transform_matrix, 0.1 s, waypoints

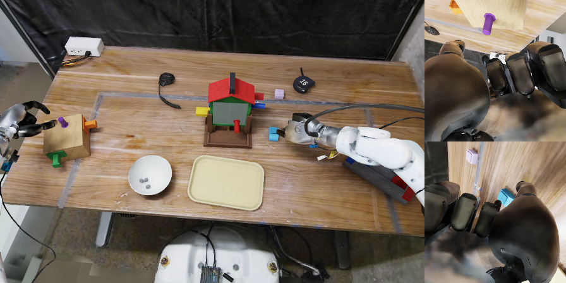R 572 -232 81, 48 -10 -87, -46 -88 -15, 41, tips 2 -132 245, 2 -183 245, 13 -139 144, 30 -147 140, 45 -146 122. L 542 537 167, 52 -45 -73, 68 73 4, 35, tips -41 137 239, -41 180 239, -17 145 149, 0 151 138, 18 158 128. Camera 38 19 900, 52 2 -86, 4 -100 0
right matrix: 0.751 -0.457 0.477 0.572 -0.468 -0.878 -0.103 -0.232 0.466 -0.146 -0.873 0.081; gripper: 0.041; thumb: 0.002 -0.132 0.245; index: 0.002 -0.183 0.245; middle: 0.013 -0.139 0.144; ring: 0.030 -0.147 0.140; little: 0.045 -0.146 0.122
left matrix: -0.516 0.684 0.515 0.542 0.520 0.728 -0.446 0.537 -0.680 0.038 -0.732 0.167; gripper: 0.035; thumb: -0.041 0.137 0.239; index: -0.041 0.180 0.239; middle: -0.017 0.145 0.149; ring: 0.000 0.151 0.138; little: 0.018 0.158 0.128

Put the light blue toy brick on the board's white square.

right matrix: 0.777 -0.383 0.500 0.579 -0.389 -0.916 -0.096 -0.219 0.495 -0.120 -0.861 0.084; gripper: 0.045; ring: 0.030 -0.147 0.139
left matrix: -0.519 0.685 0.511 0.543 0.518 0.728 -0.449 0.536 -0.680 0.031 -0.733 0.167; gripper: 0.036; index: -0.041 0.179 0.239
